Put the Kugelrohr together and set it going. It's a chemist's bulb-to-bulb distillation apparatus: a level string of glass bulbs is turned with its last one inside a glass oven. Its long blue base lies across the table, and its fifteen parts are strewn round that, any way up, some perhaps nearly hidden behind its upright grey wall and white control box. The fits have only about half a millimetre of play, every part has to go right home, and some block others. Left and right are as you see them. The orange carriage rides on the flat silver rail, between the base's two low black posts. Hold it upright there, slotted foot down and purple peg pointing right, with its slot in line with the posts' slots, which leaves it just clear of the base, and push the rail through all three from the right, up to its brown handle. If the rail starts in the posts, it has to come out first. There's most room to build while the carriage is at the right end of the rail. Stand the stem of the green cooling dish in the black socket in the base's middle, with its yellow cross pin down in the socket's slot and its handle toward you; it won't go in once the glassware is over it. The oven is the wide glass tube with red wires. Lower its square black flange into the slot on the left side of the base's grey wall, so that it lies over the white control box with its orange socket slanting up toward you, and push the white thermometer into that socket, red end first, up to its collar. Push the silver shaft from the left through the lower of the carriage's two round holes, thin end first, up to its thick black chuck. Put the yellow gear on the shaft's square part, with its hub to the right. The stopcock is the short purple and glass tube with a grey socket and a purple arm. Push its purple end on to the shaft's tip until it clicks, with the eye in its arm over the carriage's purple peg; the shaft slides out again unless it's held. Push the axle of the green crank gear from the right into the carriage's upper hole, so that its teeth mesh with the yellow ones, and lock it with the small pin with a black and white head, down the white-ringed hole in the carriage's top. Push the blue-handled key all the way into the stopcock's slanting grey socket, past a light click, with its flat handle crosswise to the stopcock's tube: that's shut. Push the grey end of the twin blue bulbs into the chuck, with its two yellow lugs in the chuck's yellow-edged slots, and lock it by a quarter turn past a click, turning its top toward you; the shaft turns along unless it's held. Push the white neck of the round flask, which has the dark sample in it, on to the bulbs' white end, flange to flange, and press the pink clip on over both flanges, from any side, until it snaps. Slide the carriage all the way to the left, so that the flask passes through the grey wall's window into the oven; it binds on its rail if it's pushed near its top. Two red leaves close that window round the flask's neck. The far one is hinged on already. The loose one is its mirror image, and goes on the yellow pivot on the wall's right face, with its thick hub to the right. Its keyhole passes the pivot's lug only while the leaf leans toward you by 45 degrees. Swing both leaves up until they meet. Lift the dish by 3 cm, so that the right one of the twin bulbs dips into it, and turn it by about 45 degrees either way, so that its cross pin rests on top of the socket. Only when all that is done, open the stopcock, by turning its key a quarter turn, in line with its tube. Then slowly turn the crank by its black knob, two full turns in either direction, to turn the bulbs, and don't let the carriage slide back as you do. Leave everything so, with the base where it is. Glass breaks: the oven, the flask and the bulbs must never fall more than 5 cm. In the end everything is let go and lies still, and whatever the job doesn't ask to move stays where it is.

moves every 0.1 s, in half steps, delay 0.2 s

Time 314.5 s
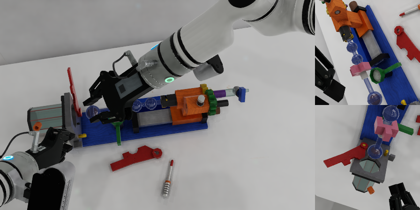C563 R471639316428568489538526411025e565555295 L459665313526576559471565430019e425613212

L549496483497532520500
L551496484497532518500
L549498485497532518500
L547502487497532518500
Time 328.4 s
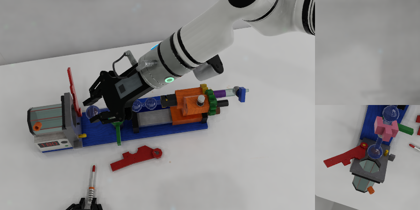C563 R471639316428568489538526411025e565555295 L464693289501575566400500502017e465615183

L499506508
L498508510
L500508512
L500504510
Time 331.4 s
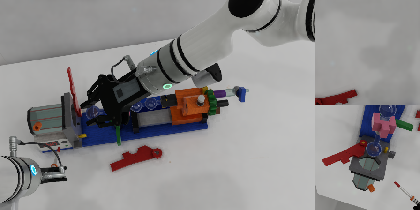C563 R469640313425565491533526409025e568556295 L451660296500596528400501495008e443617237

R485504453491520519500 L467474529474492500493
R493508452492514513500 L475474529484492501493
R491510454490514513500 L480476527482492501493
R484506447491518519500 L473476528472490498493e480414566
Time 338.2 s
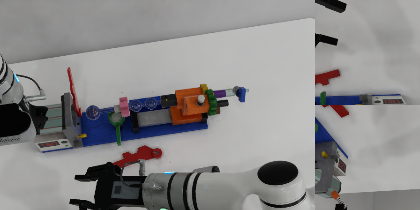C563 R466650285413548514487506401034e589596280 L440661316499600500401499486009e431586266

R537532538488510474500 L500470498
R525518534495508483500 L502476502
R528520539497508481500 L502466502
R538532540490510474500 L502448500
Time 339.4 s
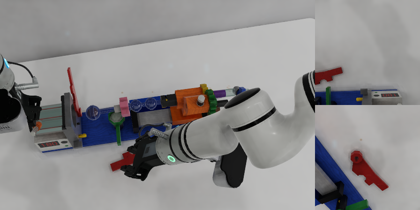C563 R487668305451586515471499404034e566559295 L440651316499600500401499486017e430581267

R508510511495504491500
R510510526496510489500
R516516525492510487500
R516514515494508489500
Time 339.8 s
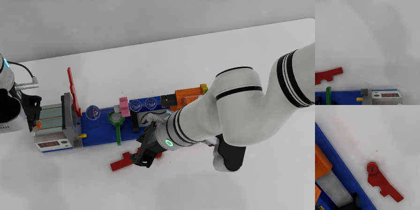C563 R490670311459590514468500405034e557554293 L440651316499600500401499486017e430581267

R512512512495508491500
R512512512495506491500
R512512516495506493500
R510510512497504493500
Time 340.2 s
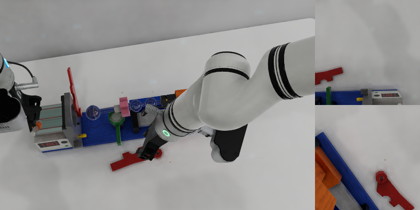C563 R493673314467593513464500407034e558558293 L440651316499600500401499486017e430581267

R507508509497506493500
R505508507497504493500
R505506509497502495500
R505506509497504495500
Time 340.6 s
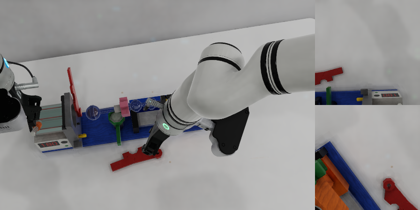C563 R496675317473596511461500408034e557561293 L440651316499600500401499486017e430581267

R503506507
hold
hold
hold
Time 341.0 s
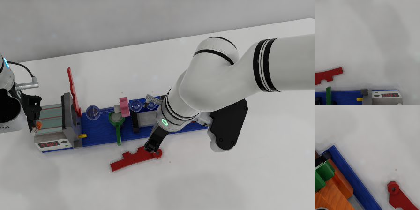C563 R497676318476597510460500409034e556564293 L440651316499600500401499486017e430581267

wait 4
R509528493504500501500
R518550491506500499500
R521556483506498499500
R508536489
R501530492
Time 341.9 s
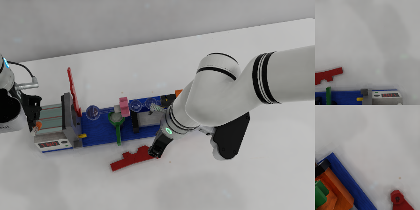C563 R499681317477596513458502409034e556565292 L440651316499600500401499486017e430581267

R494528501
R496526501
R496522499
R498518500
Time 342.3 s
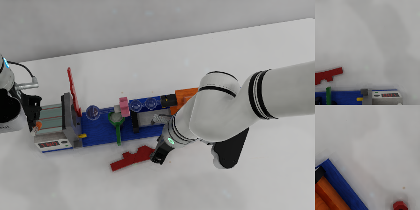C563 R500689317476596515459504409034e555571291 L440651316499600500401499486017e430581267

R500516500
R498514500
R496514501
R496514501
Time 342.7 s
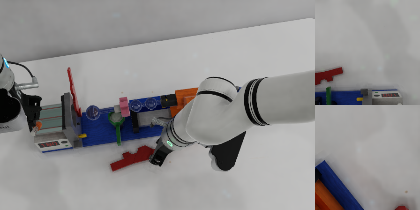C563 R500692317476596515459504409034e554575290 L440651316499600500401499486017e430581267

R500510500
R500504498502500500466
R500500500502500500466
R498498500500498500479e506504501
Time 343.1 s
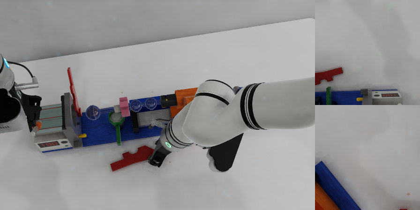C563 R499695317476596515459504409034e553577289 L440651316499600500401499486017e430581267

R500498502500498500479
R504500503500500498479
hold
hold
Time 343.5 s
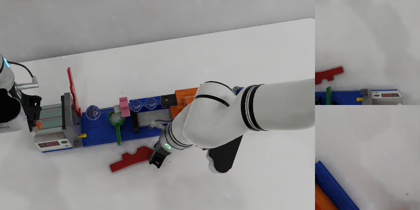C563 R499695317476596515459504409022e554578289 L440651316499600500401499486017e430581267

hold
hold
hold
hold
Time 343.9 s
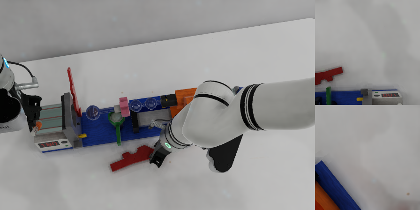C563 R499695317476596515459504409022e554578289 L440651316499600500401499486017e430581267

R500470500 L517498495510510498513
R500440500 L532496489521518495513
R501452508 L521502485513512496508
R515456504505498507490 L516504488513512496500
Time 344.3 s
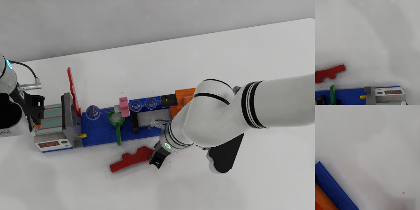C563 R499691316476596514459503409022e555574290 L443650316500600506400501491025e428583265

R530444492506498515490 L526500492519516495500
R529438498506496515490e558432519 L524502488517514495500
R531440497507494519490e575448514 L526500490517514493500
R538442492508496524490 L528498490519516493500
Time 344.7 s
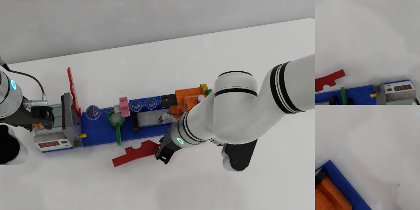C563 R503681315470594517459503409022e561562293 L447650314504598518400504502029e423590257

R544450489509492520490 L526500488517514495500
R545450495509494522490 L528500488517516495500
R556452495508498526490 L532498489521518493500
R547462497507500521490 L524498490517514495500
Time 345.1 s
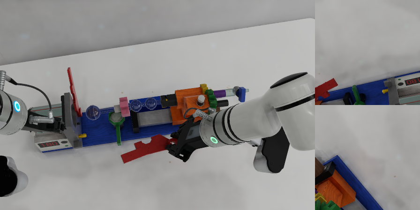C563 R509670313455587520462502408022e582558294 L453649313511595530401507514029e420595249

R551470498507496521490 L526498488519516493500
R553464498510490528490 L536494489526520492500
R570474505510490530490 L539498484526520492500
R569480509510490530490 L539498484528522490500
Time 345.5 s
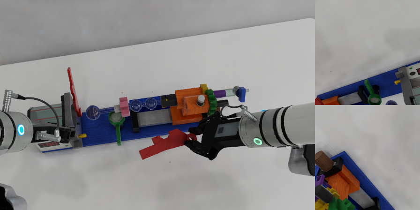C563 R518661312439576523465501406022e606562286 L459648311520589542405508529029e418601239

R569480511510490530490 L539498484528522490500
R566480508510488530490 L539498482526520490500
R540490506505492517490 L541496482526520490500
R512500500 L541496482526520490500
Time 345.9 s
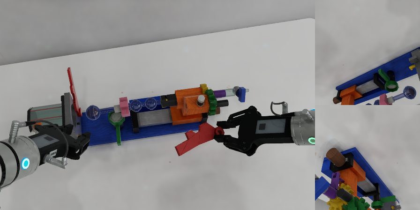C563 R531656314422559522474501404022e620565275 L467646309533577555412504547029e419607223

R493496495 L541496482524520488500
L539496482524520488500
L537496484524520490500
L537496484524520490500
